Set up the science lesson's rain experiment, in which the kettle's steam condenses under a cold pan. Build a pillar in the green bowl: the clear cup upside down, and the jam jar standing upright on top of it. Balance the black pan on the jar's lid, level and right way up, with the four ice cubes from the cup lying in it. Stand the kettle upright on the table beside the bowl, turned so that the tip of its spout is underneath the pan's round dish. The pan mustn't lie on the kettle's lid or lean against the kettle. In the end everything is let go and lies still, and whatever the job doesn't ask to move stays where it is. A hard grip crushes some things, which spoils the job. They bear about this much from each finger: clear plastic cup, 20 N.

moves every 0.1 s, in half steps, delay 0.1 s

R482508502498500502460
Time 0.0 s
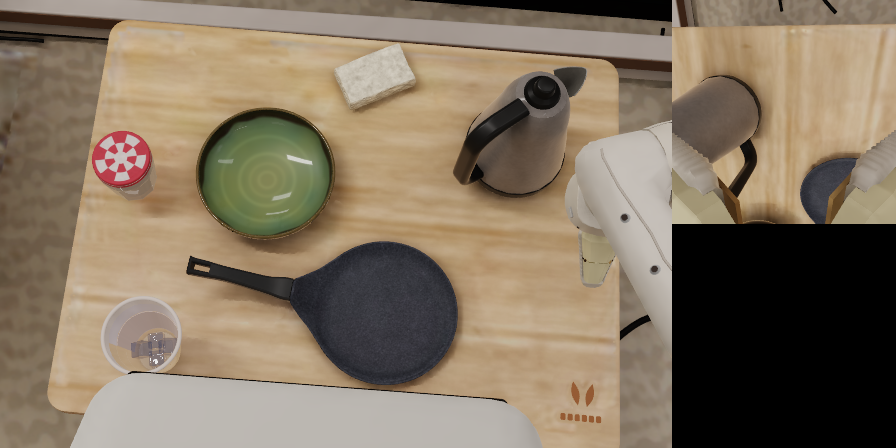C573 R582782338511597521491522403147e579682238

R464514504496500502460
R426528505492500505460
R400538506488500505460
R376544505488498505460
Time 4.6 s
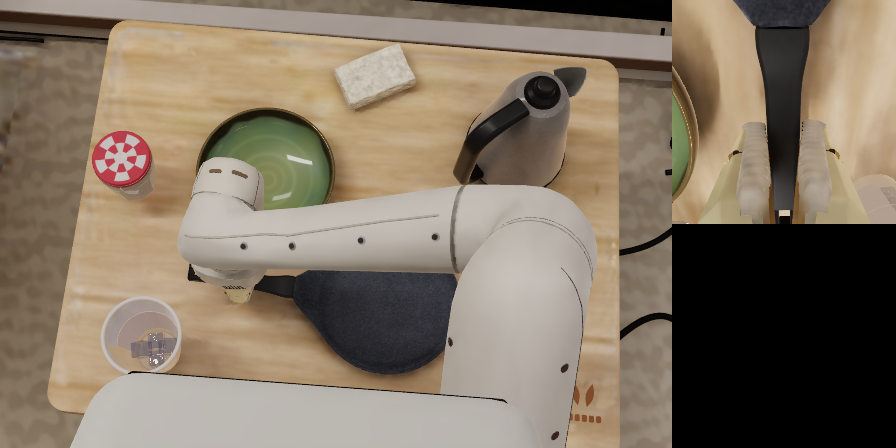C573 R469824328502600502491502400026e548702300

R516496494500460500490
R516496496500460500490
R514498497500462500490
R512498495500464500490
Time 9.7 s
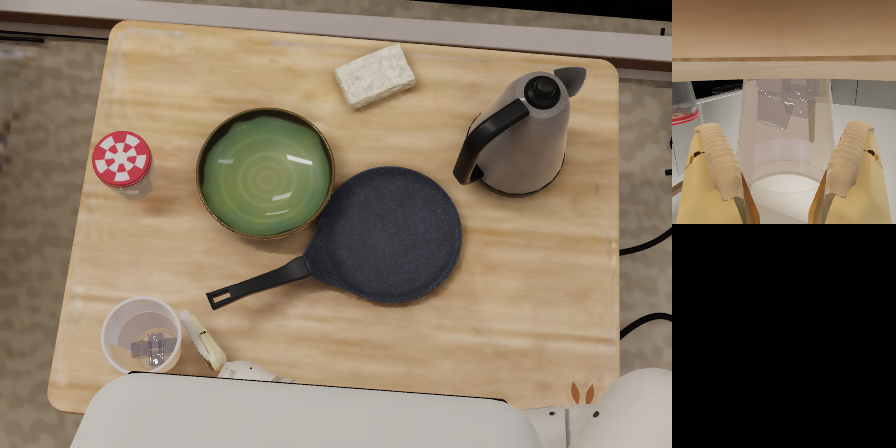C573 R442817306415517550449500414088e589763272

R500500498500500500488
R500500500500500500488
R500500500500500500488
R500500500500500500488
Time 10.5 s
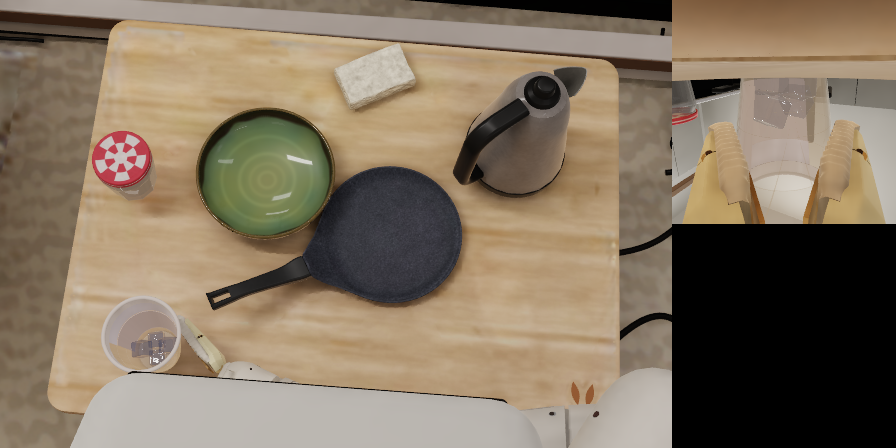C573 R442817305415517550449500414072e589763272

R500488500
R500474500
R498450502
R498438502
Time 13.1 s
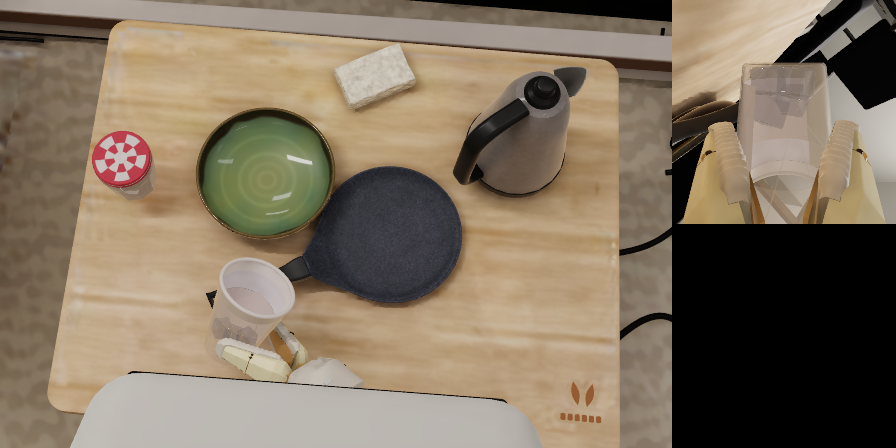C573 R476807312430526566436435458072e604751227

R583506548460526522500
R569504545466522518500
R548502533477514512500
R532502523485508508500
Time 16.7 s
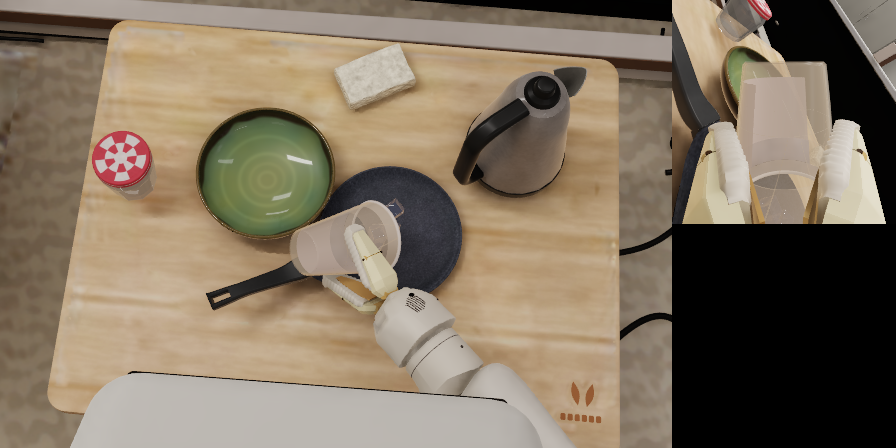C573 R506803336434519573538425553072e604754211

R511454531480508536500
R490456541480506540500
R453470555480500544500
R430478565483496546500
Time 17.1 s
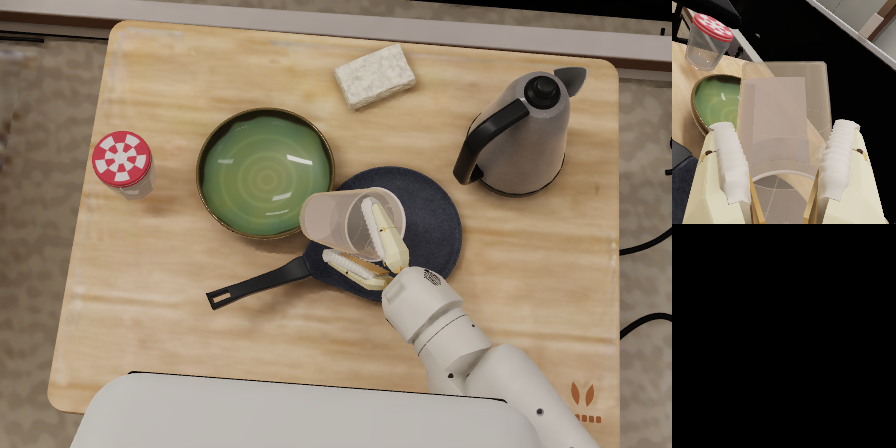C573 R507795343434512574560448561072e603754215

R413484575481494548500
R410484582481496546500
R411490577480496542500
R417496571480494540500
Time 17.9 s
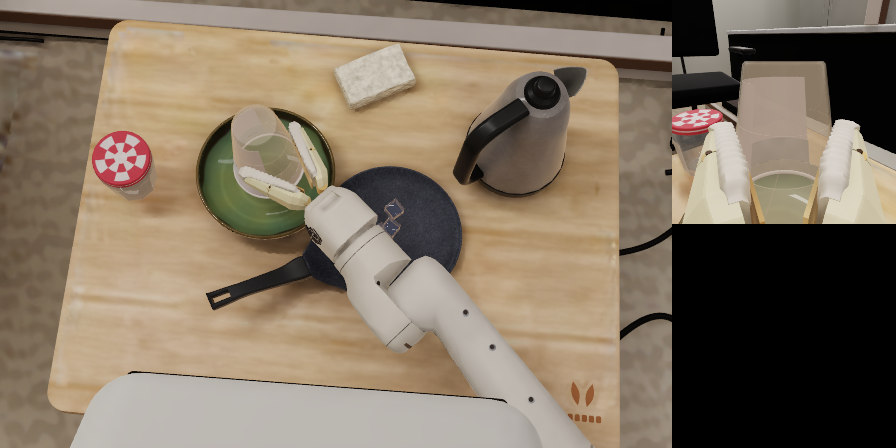C573 R480797369430493571571498570072e594782248

R496522500
R498508500
hold
hold
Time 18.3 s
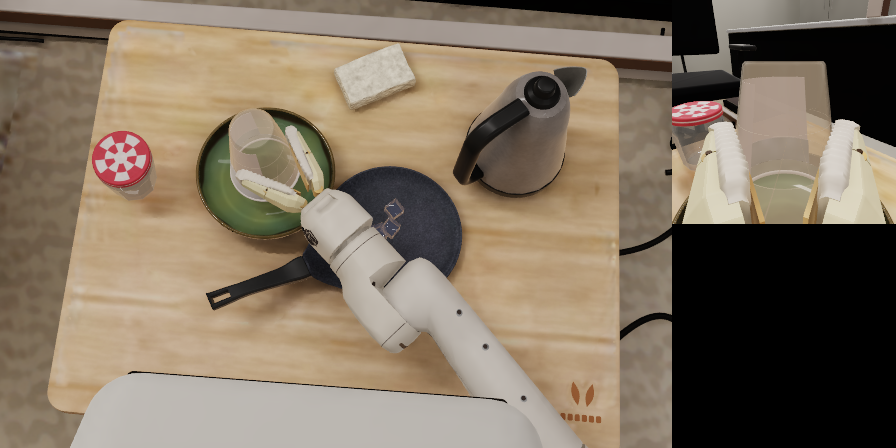C573 R479801370430493571571500570072e593786249

R498518498
R498536498
R498540498
R498534498
R498518500
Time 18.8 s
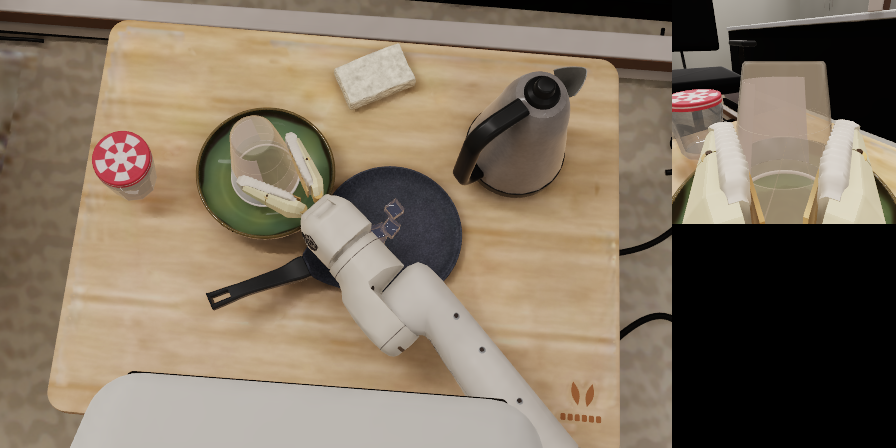C573 R479807369430493571571499570072e592788249

R500508500
hold
hold
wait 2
R500498500500500502540
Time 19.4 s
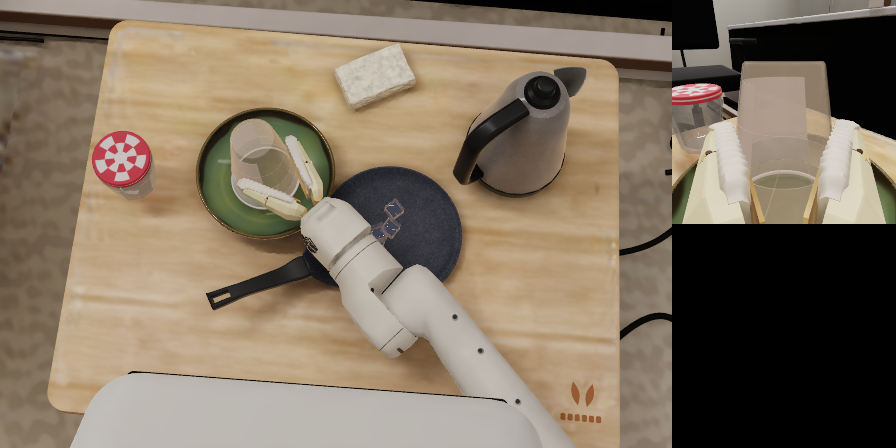C573 R479808369430493571571500570072e592789249

R500498500500500502540
R500500500500500500532
R500500500500500500514
R513500485502500498500
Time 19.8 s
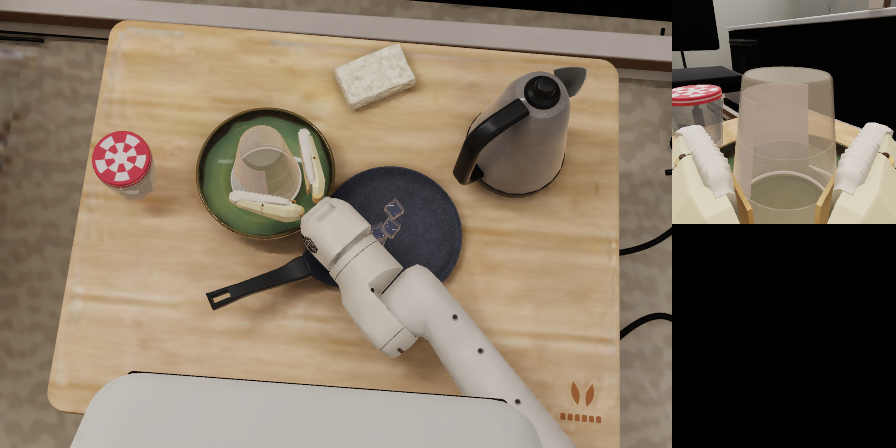C573 R479808369430493571571500570114e592789248

R523500472504500496500
R522494462516498476500
R512484457528496457500
R491476471535494446500
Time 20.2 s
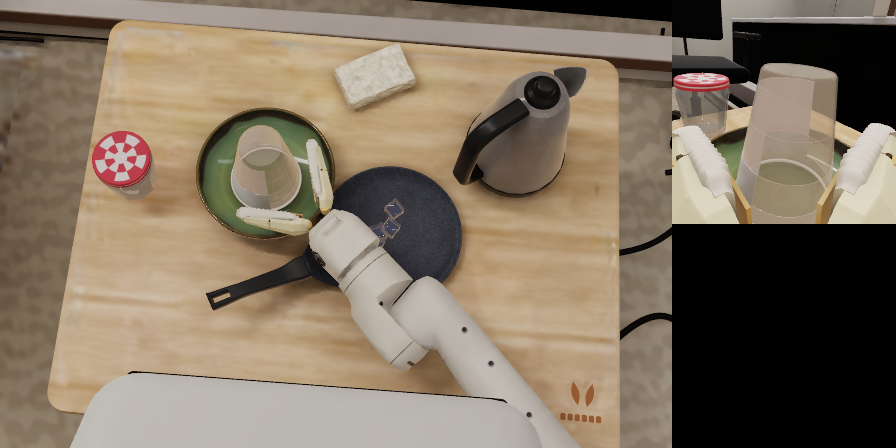C573 R482808363428496569569485571117e595784245

R474474485538494442500
R457470492540494440500
R449468495540492440500
R445470495540492442500
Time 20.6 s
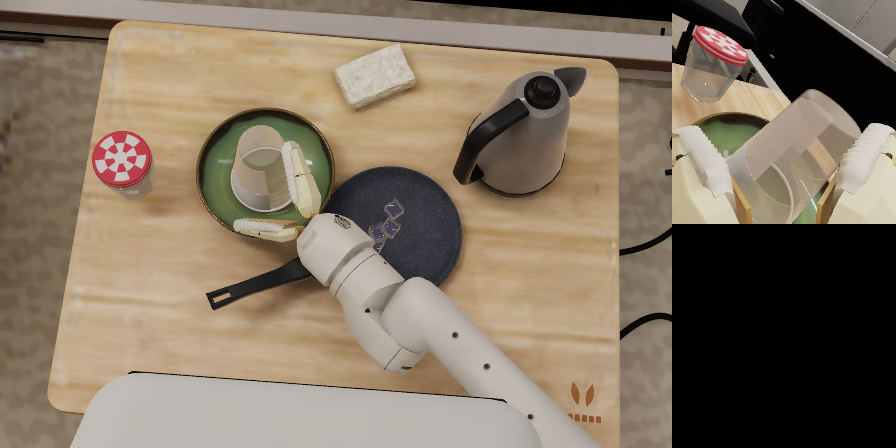C573 R477803361427509568549439562117e596775248

R445472495540492442500
R443478492540490442500
R443480492540490440500
R443488490540490438500
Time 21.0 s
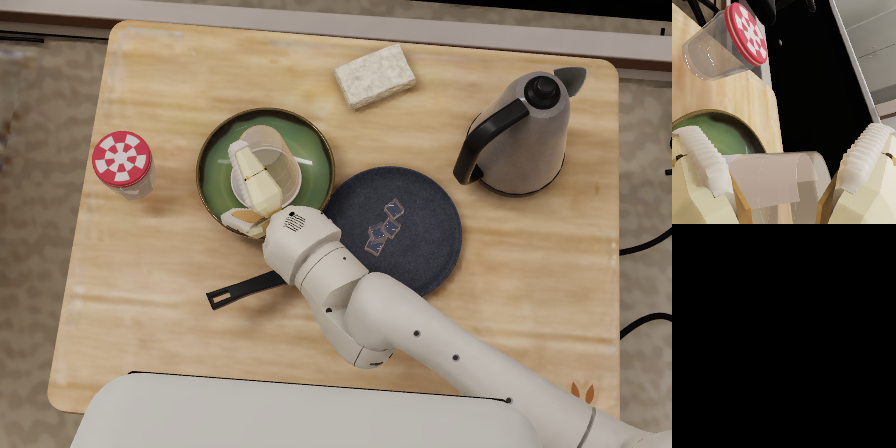C573 R467798361431521569511409540117e593763260

R440490488542490439500
R440500488540488440500
R442508486538488438500
R445510490538488438500
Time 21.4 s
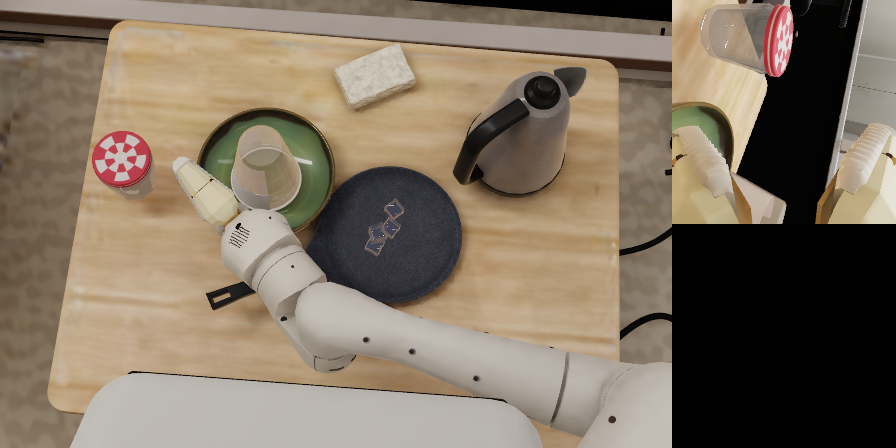C573 R457797360440531574466407511117e585749277

R444516488538488438500
R449520489538488438500
R446522487536486438500
R449526489536486436500
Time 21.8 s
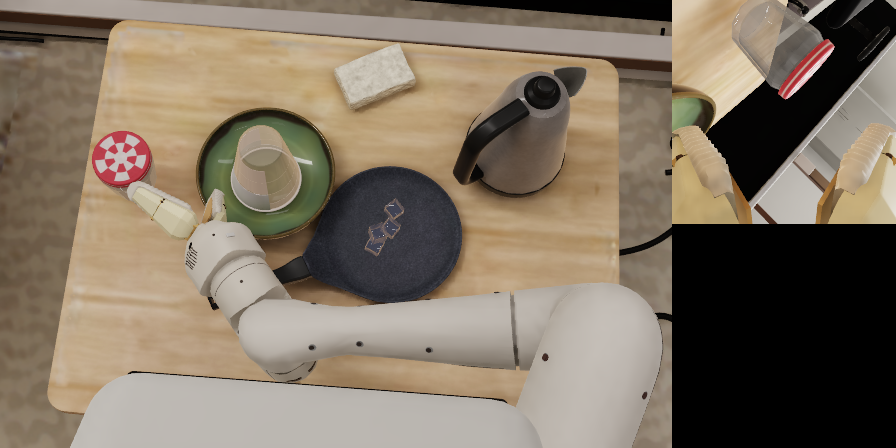C573 R448801359451535580427434484117e569737296

R449528489536488436500
R451530489534488440500
R450532487530488443500
R463526490522490458500
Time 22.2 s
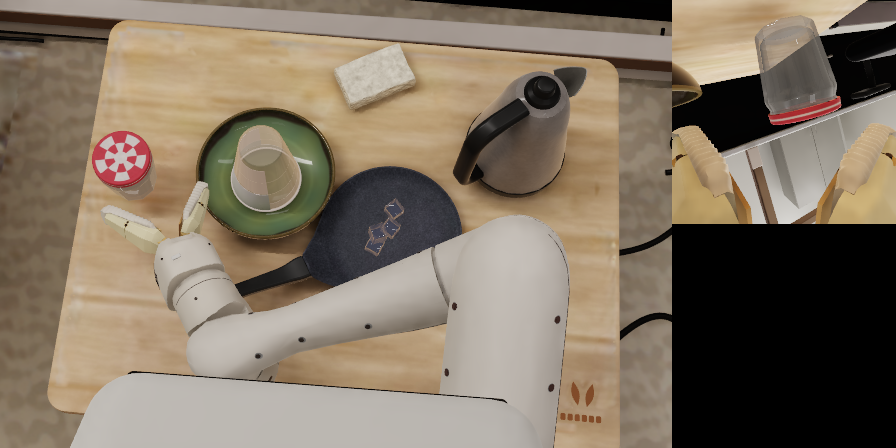C573 R440806358462534586408481467117e548732311

R469518489515492472500
R489512495509496485500
R491506493
hold
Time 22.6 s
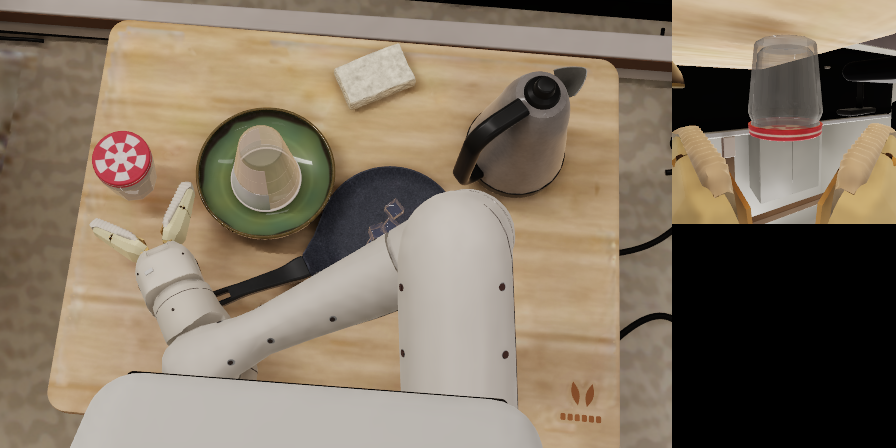C573 R435809357465532588407501462117e536732317

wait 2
R491508515
R485514532
R481518548
R477520555
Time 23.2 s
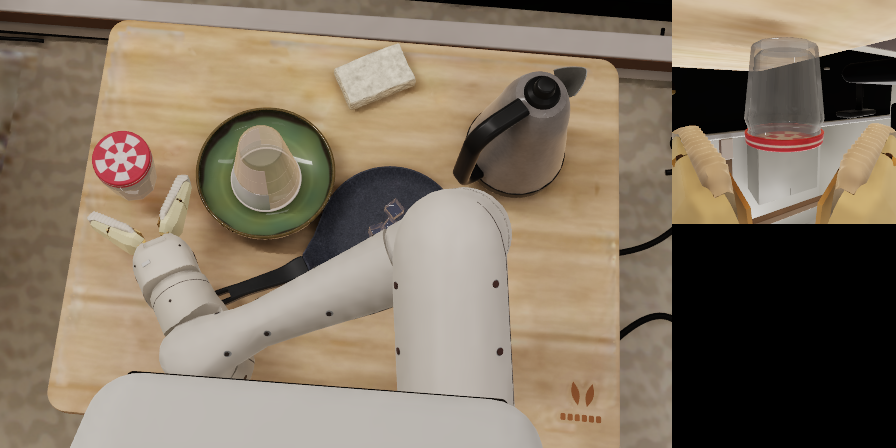C573 R433811361464532588408501462117e535732318

R481518546
R484516536
R492510519
R498502504
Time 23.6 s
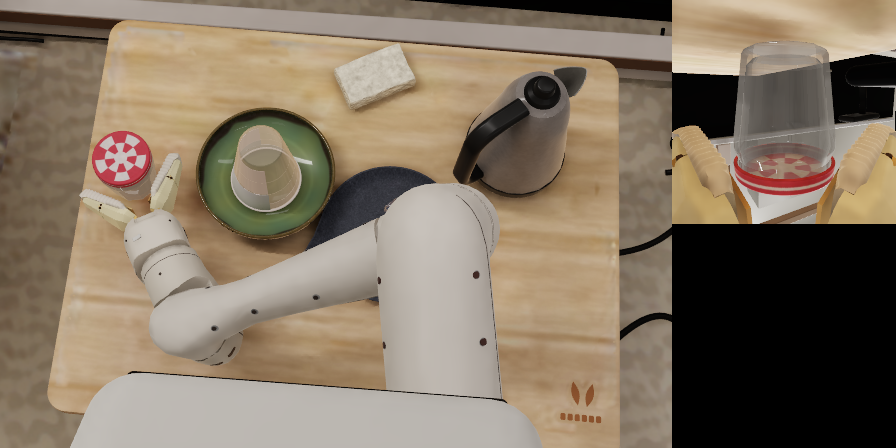C573 R430814370464532588408501462117e532734320

hold
hold
R500500500498500500460
R500500500498500500460
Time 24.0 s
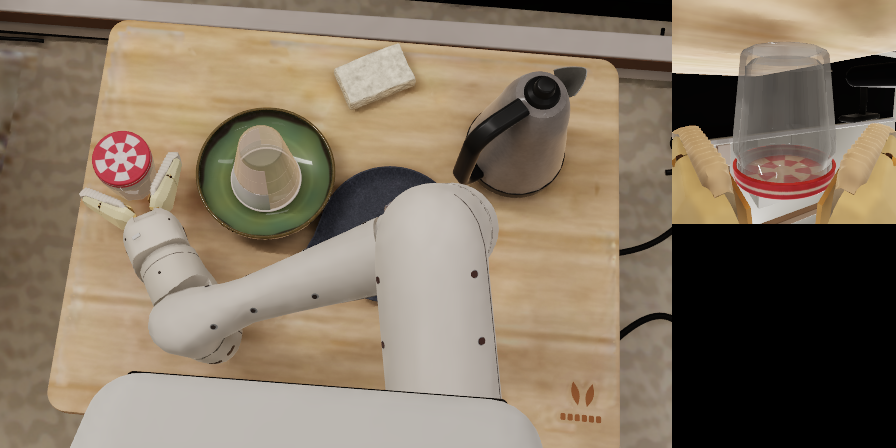C573 R429815370464532588408501462110e532734320

R500498502500502500460
R502500502500502500460
R500486500500500502460
R498472500500500500460
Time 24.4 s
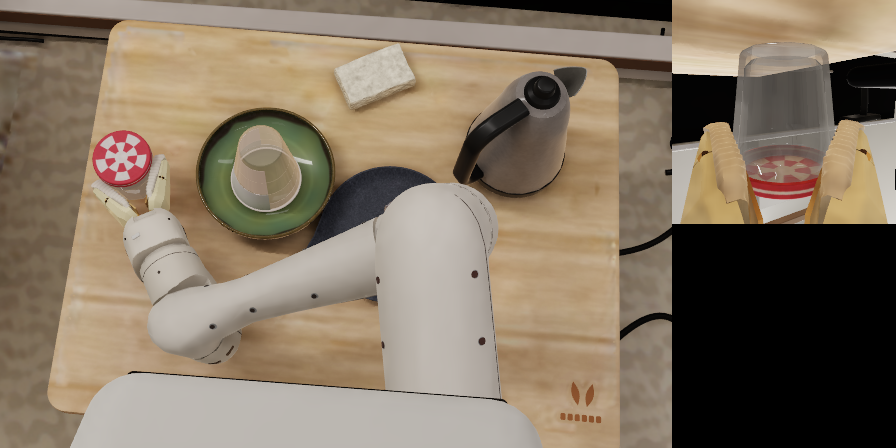C573 R429814370465533588407501462078e532734320

R500450502500500500460
R498436502
R500444504
R500458502
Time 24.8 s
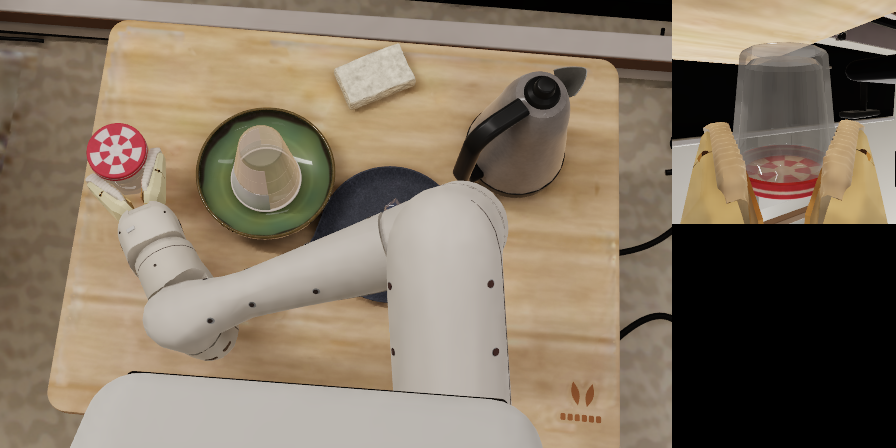C573 R429806370464533587408501462078e534728317

R500478502
R500490502
R500496502
R500496502
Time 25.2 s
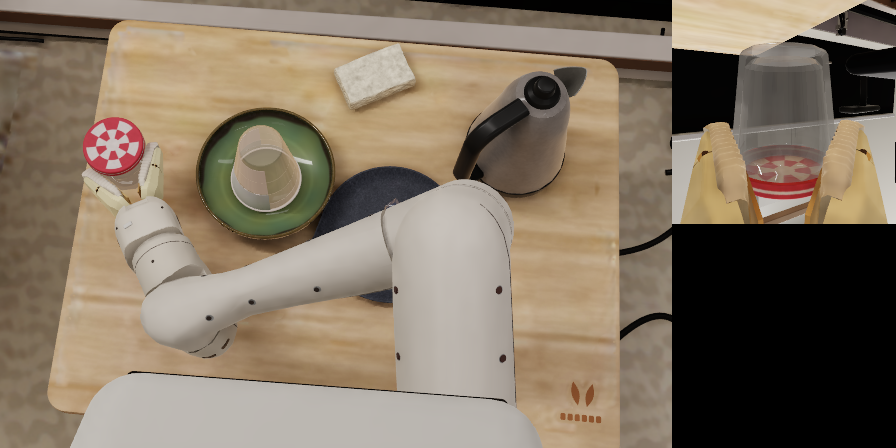C573 R429803370464533587408501462078e535725316

R500496502
R502496502
R502496502
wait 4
R510484499500496500490
R518468498500494500490
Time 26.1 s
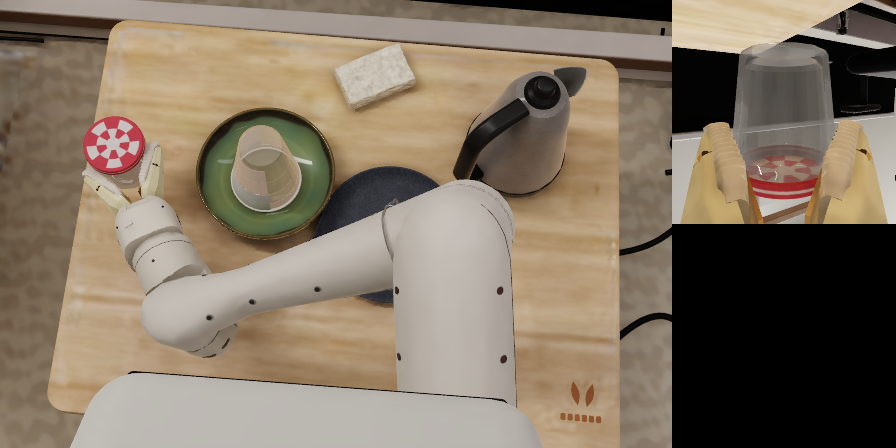C573 R429802370464533587408501461078e537723315

R550446499502484500490
R572432495502474500490
R609414505502474500490
R615404502502472500490
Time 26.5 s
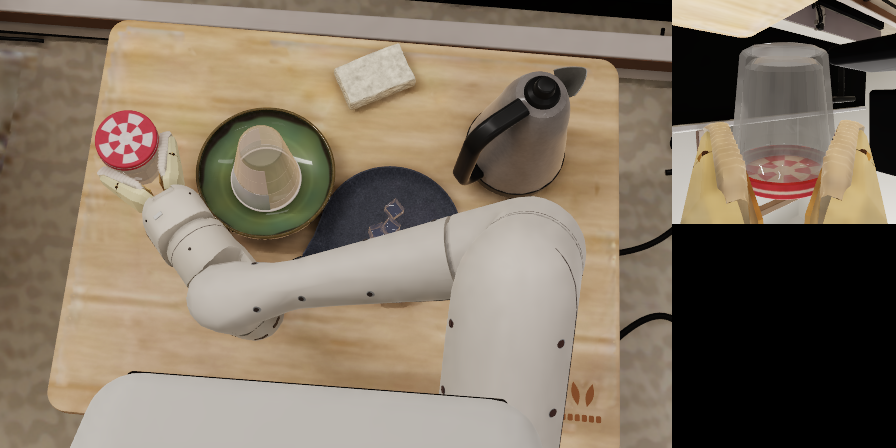C573 R438791368449533580416499446078e551711301

R621400506504476498490
R619402508502480498490
R620426512502478500490
R622446516502478502490
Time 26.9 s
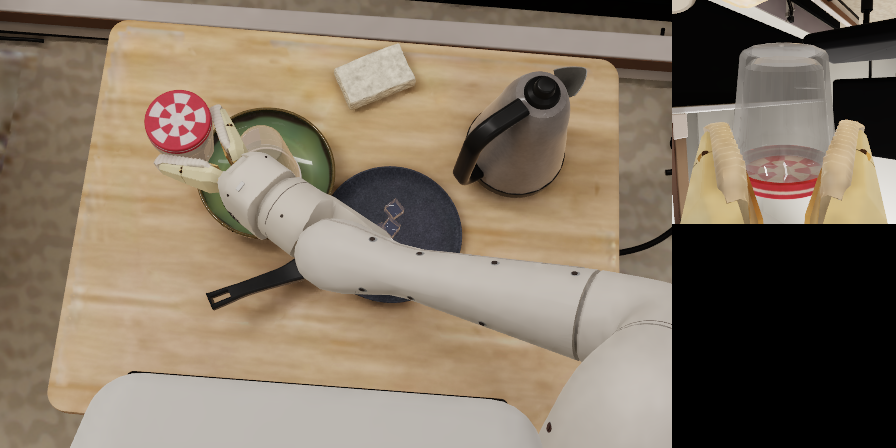C573 R458771366433533566430501428078e572698274

R610488519498484504490
R590508517498486504490
R549526509498492504490
R523532508
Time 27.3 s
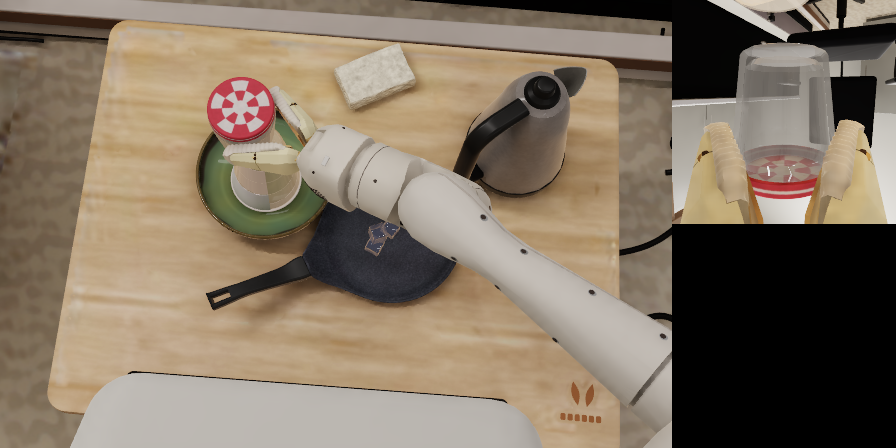C573 R477769368424532556441502419078e587711260

R502522498
R500508500
hold
hold
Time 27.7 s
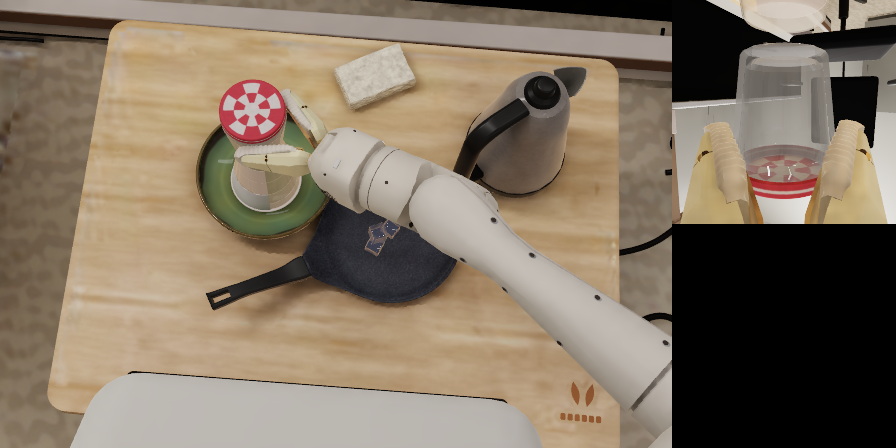C573 R479772368424532556441501419078e589716260

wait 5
R500512500
R498524500
R500526498
R500526498
R500516498
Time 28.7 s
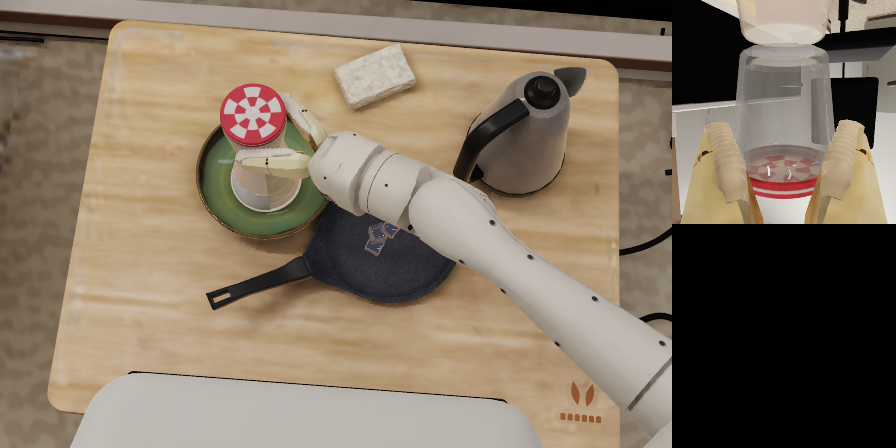C573 R479776368423531556441501419078e590719261

R500508498
hold
hold
hold
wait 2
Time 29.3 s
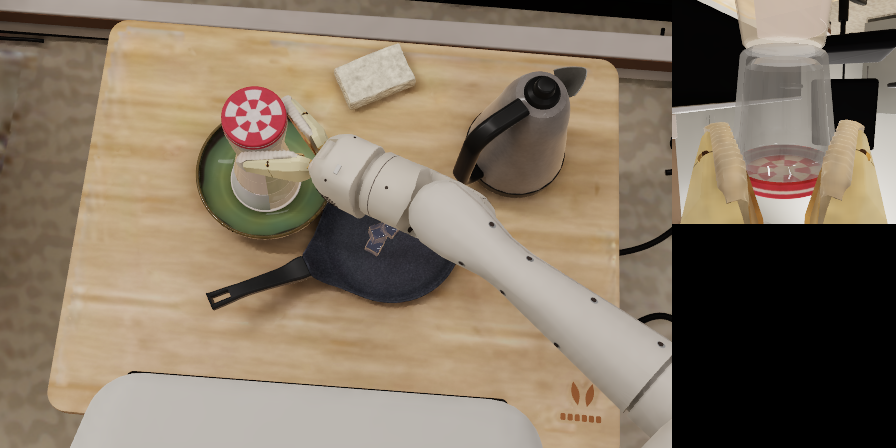C573 R479777368423532556441501419078e590720261

hold
hold
R500500500498500500528
R500500500498500500528
R500500500500498500523
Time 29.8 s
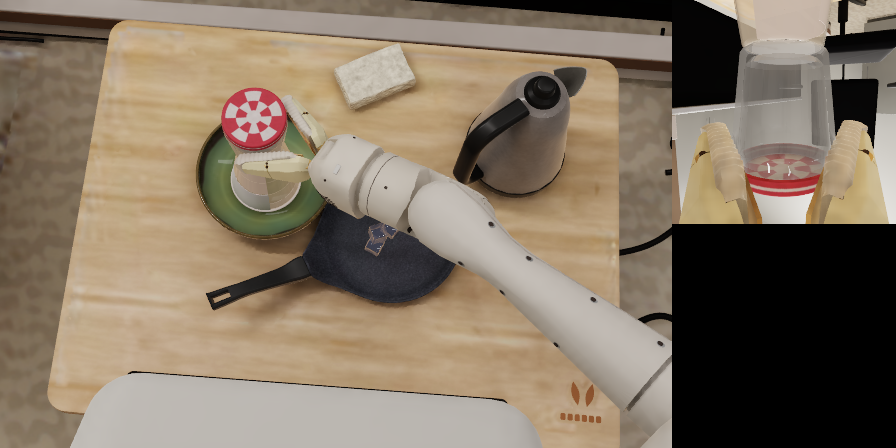C573 R479777368423532556441500419091e590720261

R502502500500500500506
R517496490
R528494477500500498500
R544496457509500491500
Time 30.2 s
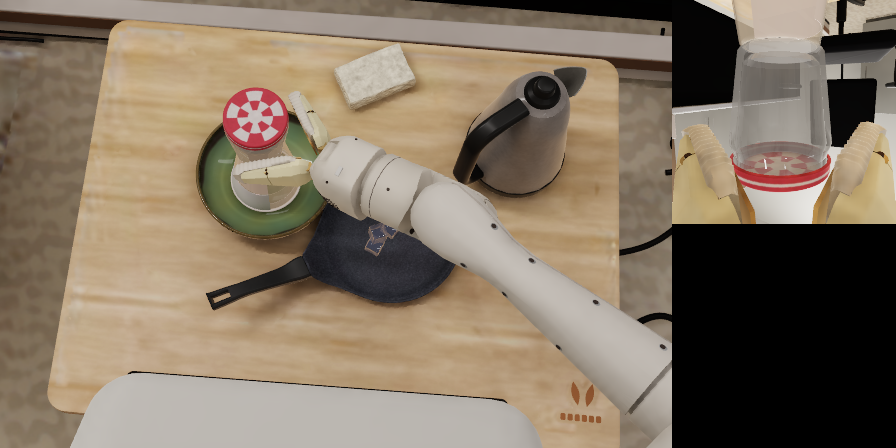C573 R480777367423532556441500419105e591720259

R550500439516500484500
R531526429529504473500
R505546427541504464500
R485560415544498461500
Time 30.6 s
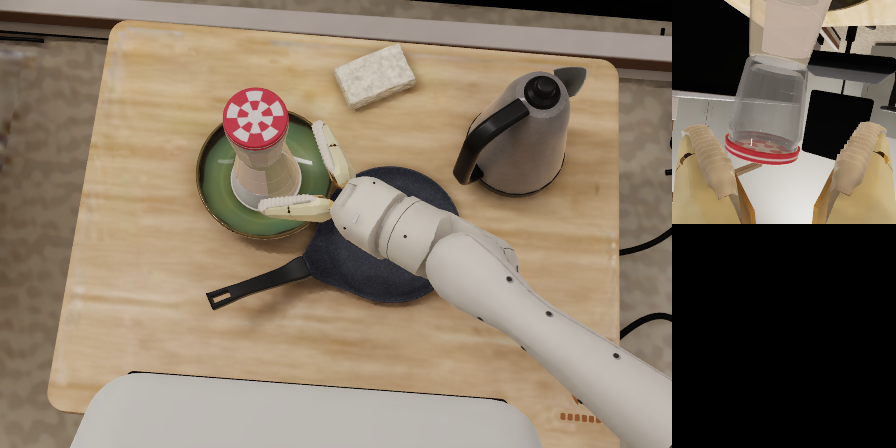C573 R486780355429533563442524422105e593715247

R485562413546496461500
R482566405547492463500
R484566403549488465500
R491580414547486469500
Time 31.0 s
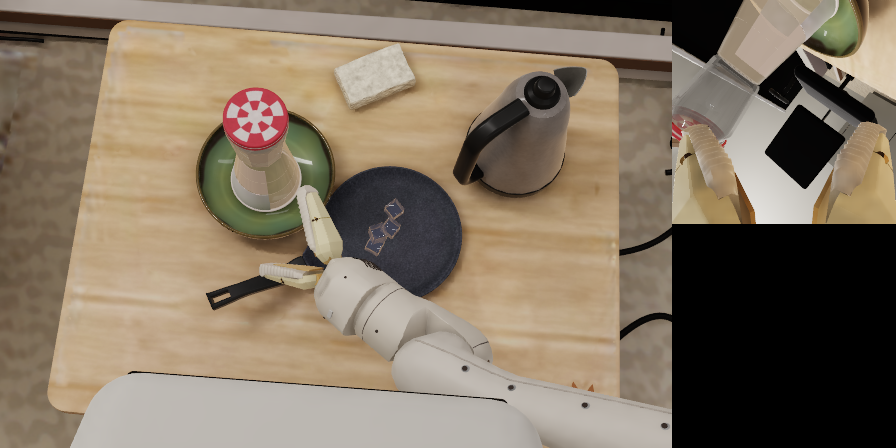C573 R484792337436525573456566439105e591710249

R495594426548486473500
R498592444540488480500
R500584456531490487500
R504560476521494490500
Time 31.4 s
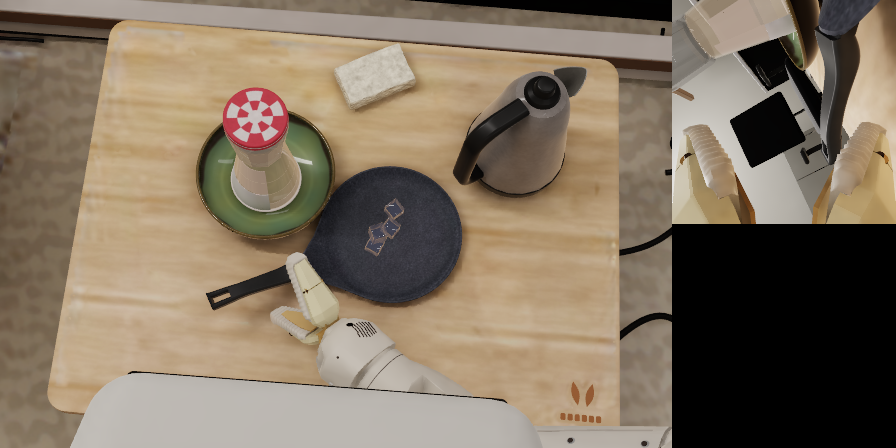C573 R483808323433512573476590464105e595725256

R502546484511498493500
R501520494508500497500
R500510498
hold
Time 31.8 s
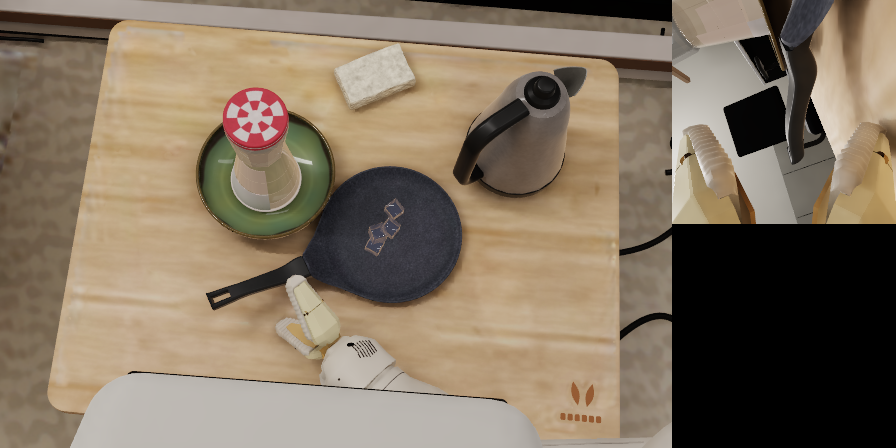C573 R483815320432508573480594471105e597735258

hold
hold
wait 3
R489506509500500500460
R480510520500500500460
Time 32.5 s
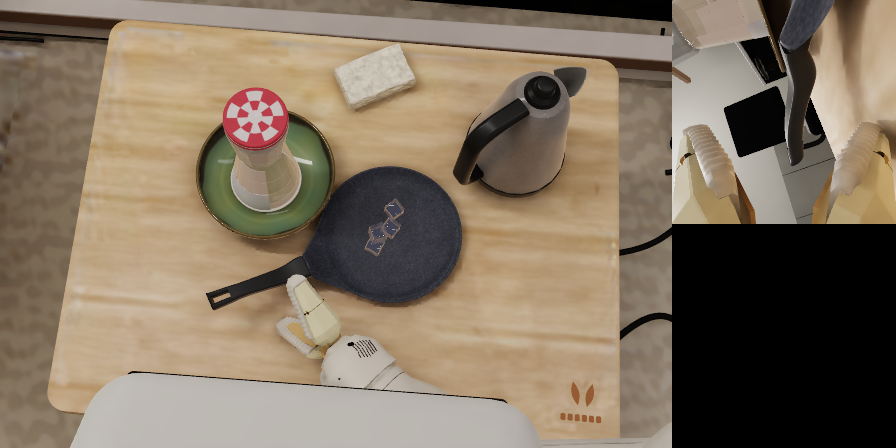C573 R483816321432508573481594472098e597736259

R465512532498498500460
R458514540498498500476
R456512541500500502489
R457510536
